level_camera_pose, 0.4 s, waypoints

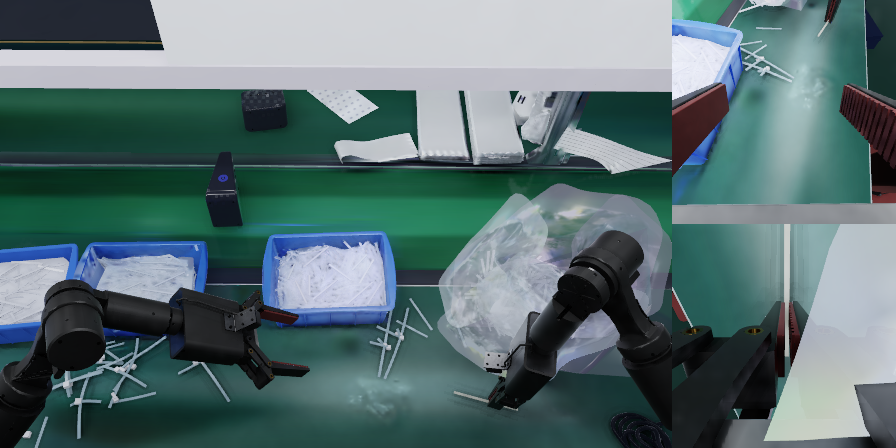R 270 934 370, -7 100 1, 29 1 96, 3. L -62 823 418, 75 65 17, 22 0 -98, 86. Camera 973, 0 78 63, 100 1 0
R567734343493600501529501596003 L484706354575565517522500402086

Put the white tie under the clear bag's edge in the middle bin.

R545729345492600503542500591001 L484706354575564517522500402086
